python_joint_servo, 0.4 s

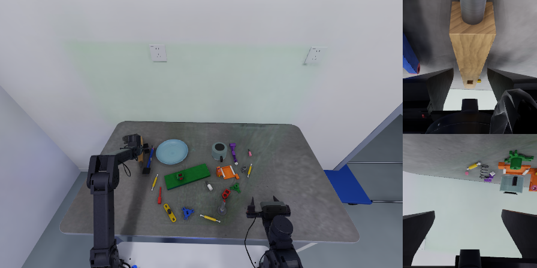R joints 4 6 -1 -9 9 -9, 241 -308 123, 96 -4 -29, 1 99 -12, 88. L joints 4 135 95 -4 -8 -9, 598 367 17, 67 19 -72, -28 96 0, 49. Camera -75 -39 849, 70 1 -71, 2 -100 0
right.servo_j([0.078, 0.109, -0.011, -0.154, 0.155, -0.150])
right.gripper.move(0.088)
left.servo_j([0.061, 2.351, 1.651, -0.067, -0.139, -0.163])
left.gripper.move(0.049)

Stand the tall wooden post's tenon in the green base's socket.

left.servo_j([0.063, 2.358, 1.653, -0.061, -0.139, -0.163])
left.gripper.move(0.000)
